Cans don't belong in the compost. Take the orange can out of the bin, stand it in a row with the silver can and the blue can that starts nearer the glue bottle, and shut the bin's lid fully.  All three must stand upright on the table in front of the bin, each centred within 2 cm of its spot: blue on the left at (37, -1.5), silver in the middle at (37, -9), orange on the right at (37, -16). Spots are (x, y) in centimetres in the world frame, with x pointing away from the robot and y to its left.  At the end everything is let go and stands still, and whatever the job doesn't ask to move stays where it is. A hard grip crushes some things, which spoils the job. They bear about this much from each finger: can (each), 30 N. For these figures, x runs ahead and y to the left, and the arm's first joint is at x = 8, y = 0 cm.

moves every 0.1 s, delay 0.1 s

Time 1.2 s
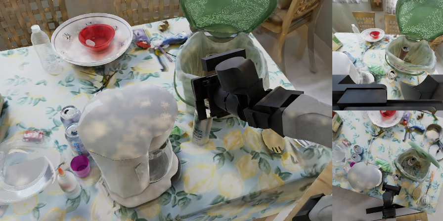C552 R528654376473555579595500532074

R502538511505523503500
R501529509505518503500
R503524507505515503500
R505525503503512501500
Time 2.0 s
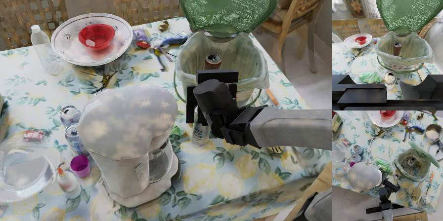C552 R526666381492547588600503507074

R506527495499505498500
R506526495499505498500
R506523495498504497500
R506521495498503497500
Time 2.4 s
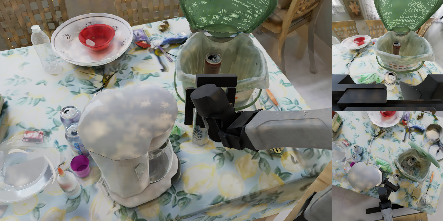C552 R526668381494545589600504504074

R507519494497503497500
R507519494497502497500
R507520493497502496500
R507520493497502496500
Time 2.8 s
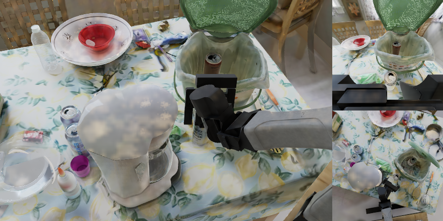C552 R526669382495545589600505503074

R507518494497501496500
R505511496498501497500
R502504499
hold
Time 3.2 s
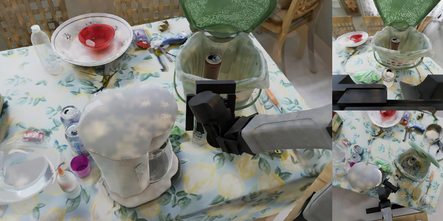C552 R527673380498547588600501502074

hold
hold
hold
R500507509
R500512516
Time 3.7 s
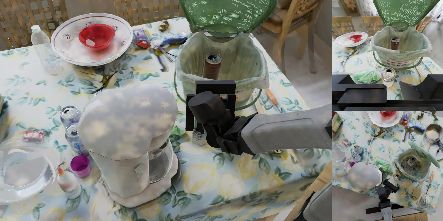C552 R528674380498547588600501502074

R500516520
R500511521
R497505520501498502500
R494501518501497503500
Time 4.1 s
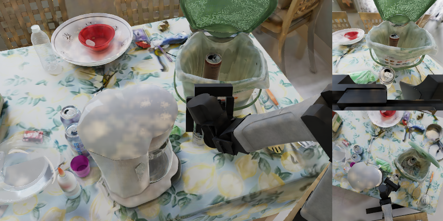C552 R529680383502548588600499499074

R493500516501496503500
R492498516501496503500
R492497516502496503500
R492497516502496503500
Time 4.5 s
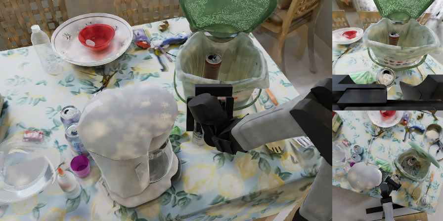C552 R529683386502549587600499499074

R492498516502496502500
R492496514502496502500
R493494512501497502500
R492491511501497503500
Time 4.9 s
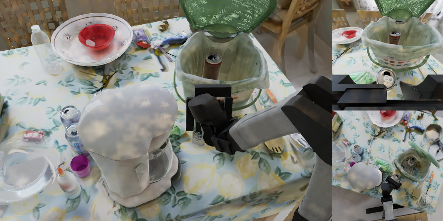C552 R529685387501548587600499499074

R493491510501497503500
R494492509501497502500
R494493509501497502500
R495493508501497502500
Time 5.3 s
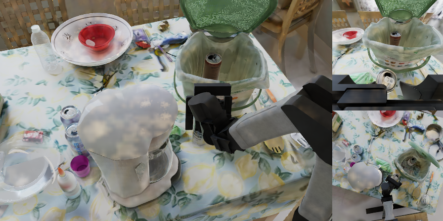C552 R529685388500548588600500500074

R496495505
R498498501
hold
hold
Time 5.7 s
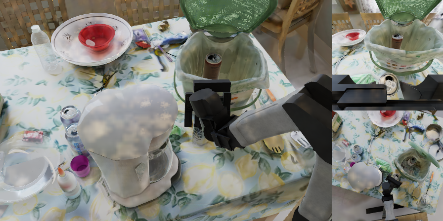C552 R527683390497548588600501502074

hold
hold
R500499500500501500494
R500499500500501500494
R500499500500501500488
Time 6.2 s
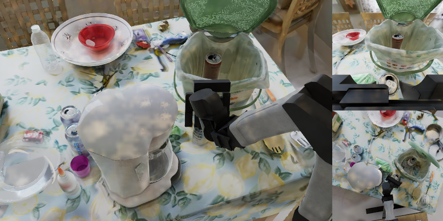C552 R527683390497548588600501503068

R501499500500501500488
R501500500500501500488
R501500500500501500488
R501500500500501499494
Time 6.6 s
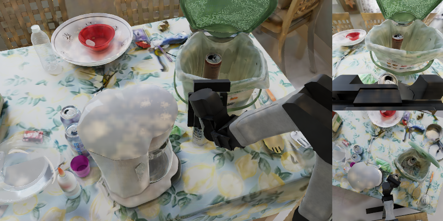C552 R527683390497548588600501503055

R501500500500501500488
R501500500500501500488
R502501499500501499494
R502501499500501499488
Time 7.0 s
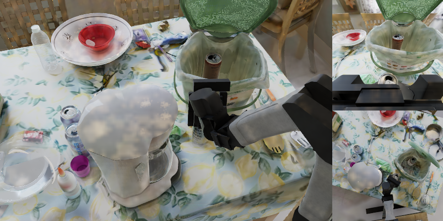C552 R527683390497547588600502503052

R502501499500501499494
R502501499500500499494
R500483498499500500494
R498466496499499501504
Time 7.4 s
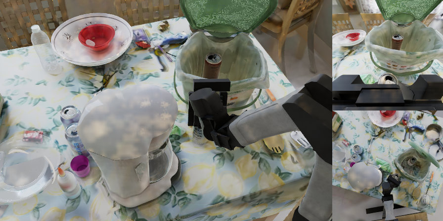C552 R527683390497548588600501502052

R494443494498495504500
R491426493498492509500
R486422489497487511500
R484430483494483511500
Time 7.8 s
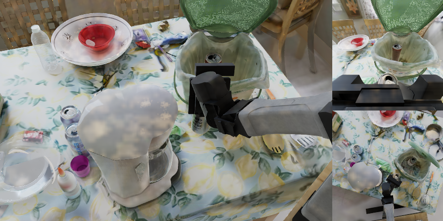C552 R526665391493546589600506505053

R478443485494482506500
R471451489495482502500
R459459497499484497500
R450465504503486494500
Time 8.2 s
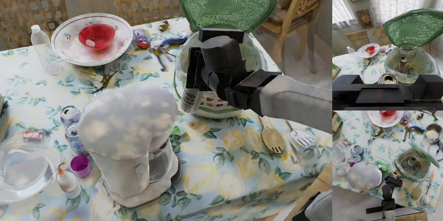C552 R519640391479542588597516516053

R445482505503487492500
R450497504503490490500
R459502504503493489500
R474502504503496490500
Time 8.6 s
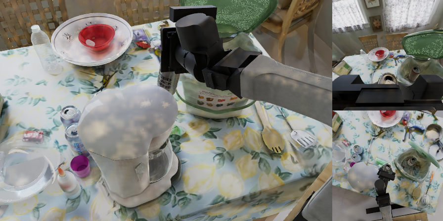C552 R501630393469537587595513528053

R471497504505496492500
R468495503506496493500
R459494502507495493500
R466498501505496494500
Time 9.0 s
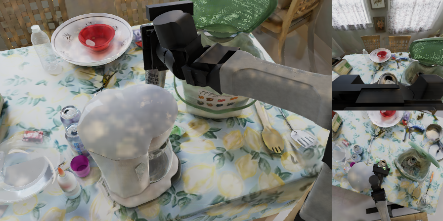C552 R491628395467535588594507532053

R466499498505495495500
R465497498506495495500
R457495497507494495500
R463497496506495496500
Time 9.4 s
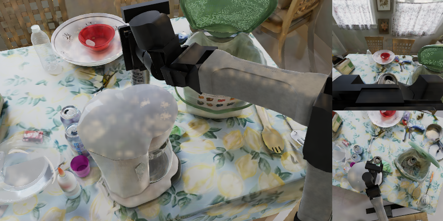C552 R480626394464532588593502537053

R463500493505495496500
R463500492506495496500
R457498491507494496500
R465501491505494496500
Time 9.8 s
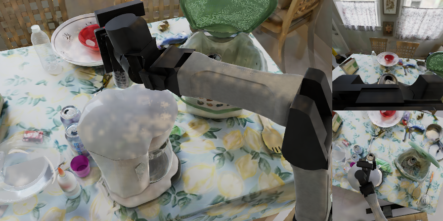C552 R469624392460528587591498542053

R464503488505494496500
R463503487506495497500
R458503485506495496500
R465505486505496496500
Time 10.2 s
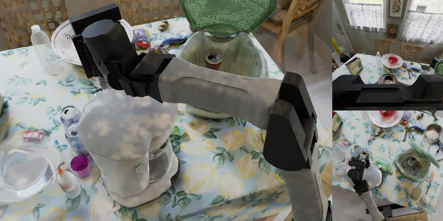C552 R458624388456525586588494547053

R465507483505496496500
R467509482505496495500
R463510480506496495500
R469511483505496495500
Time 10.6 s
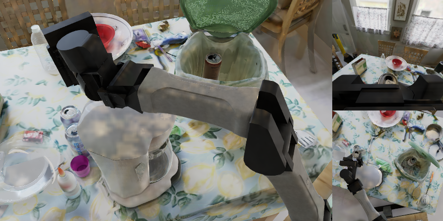C552 R446623383452522585586491550053

R469514480505496494500
R469514479505496495500
R465513476506496495500
R472514479505496495500
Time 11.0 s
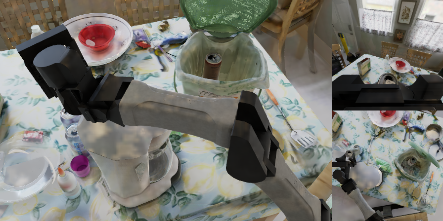C552 R436625376449519584583487554053

R470516477506495494500
R470518476506495494500
R466517475507495495500
R472517479506495495500
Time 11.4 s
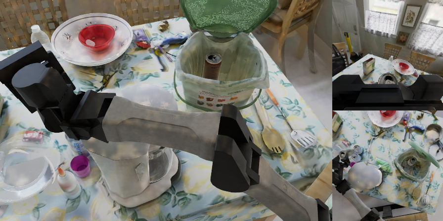C552 R427627369445516582580483557053

R473522477506495495500
R475525478506495495500
R474525479506496496500
R475524480505496497500
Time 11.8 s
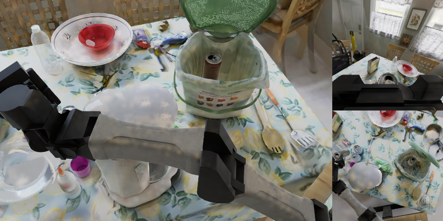C552 R420631362442515580577477560053

R480524484504497497500
R487523489503499497500
R492521494502500497500
R494519497502500498500
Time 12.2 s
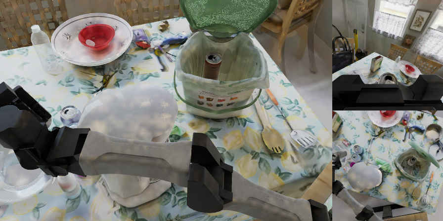C552 R414637357440515579574474562053

R494518497
R493518496501500498500
R493522495501500497500
R493525494501499496500
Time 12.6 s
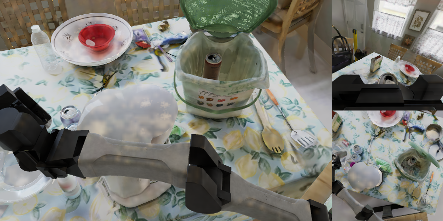C552 R414638357441514579575474561053

R494527493500499495500
R495523494501499495500
R495522494501499495500
R496520495501499496500
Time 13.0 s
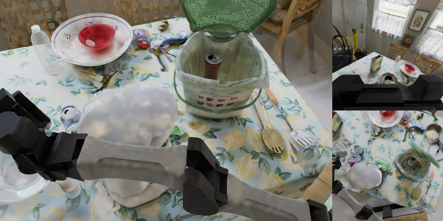C552 R413640357441514580575474560053

R496516495501499496500
R497515495501499497500
R497515495501499497500
R497514496500499497500
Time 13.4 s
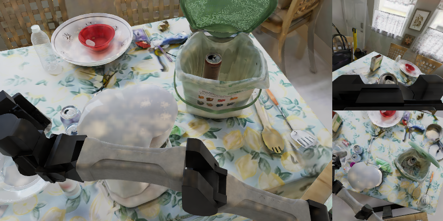C552 R413642356441514580575473560053

R497512497
R498509499
R499502501
R500495501
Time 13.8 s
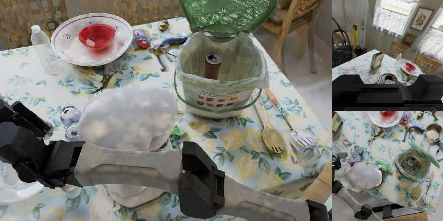C552 R412647355441517579574470561053

R500491501
R501492501
R501494501
R501498501
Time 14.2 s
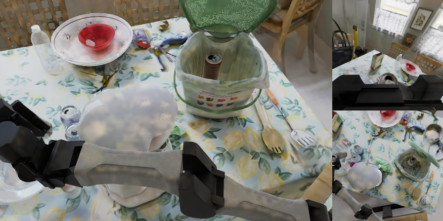C552 R412646355441516579574471561053

R501498501
R501498501
R501498501
R501498501
R501498500
hold
R501498500
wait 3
R500498500
R500496500
R500495500
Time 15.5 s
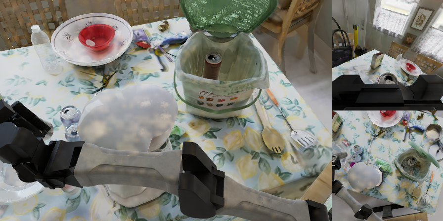C552 R412647355441516579574471561053

R500495499
R499510499499501499500
R499526499499502498500
R499529500498503498500
R499543500498504498500
R498556500497505497500
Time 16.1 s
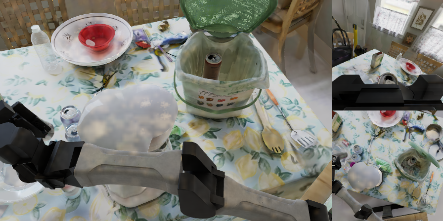C552 R413647355442517579574471561053

R498567500497505495500
R498575500497505495500
R499577500497505495500
R499565499497505497500
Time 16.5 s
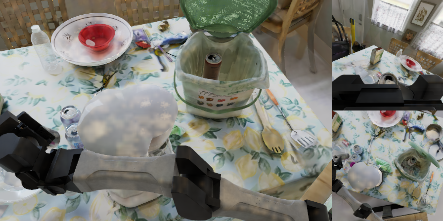C552 R413659356445521581575469559053

R503556504498506498500
R506548508499507498500
R509535513501508499500
R512531517502509498500
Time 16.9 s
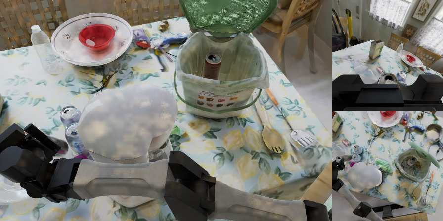C552 R414670356449524582575467557053

R514531518502510498500
R517532522502511497500
R515532520501510497500
R515532521501510497500
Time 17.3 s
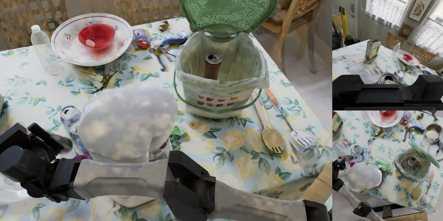C552 R416670359454523586578465552053

R515533520501509497500
R514532517501508497500
R511530514501507497500
R510528513501507497500
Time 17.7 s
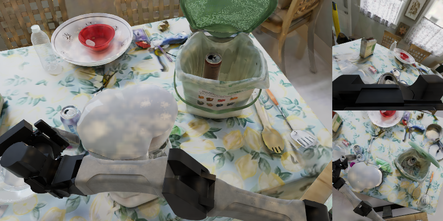C552 R420672363459523588581463546053

R510525512501507498500
R511526513501507498500
R513527514501507497500
R513528514501507497500
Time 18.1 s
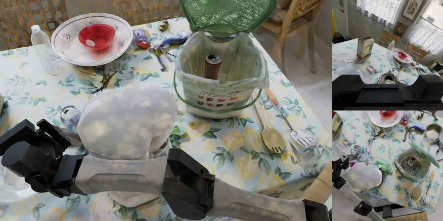C552 R421672364462522590582463543053

R511528512501506497500
R508525510500505498500
R506523508500504498500
R505523507500503498500
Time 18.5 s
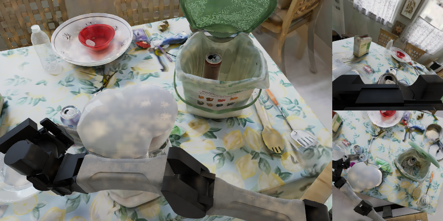C552 R423673366465522591583461541053

R505523507500503498500
R505524507500503498500
R504522506500503499500
R503516505
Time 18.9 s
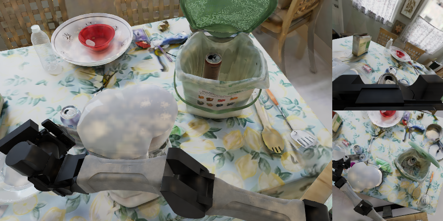C552 R424676366467522592582460540053

R501506503
R499496502
R498493502
R499494502
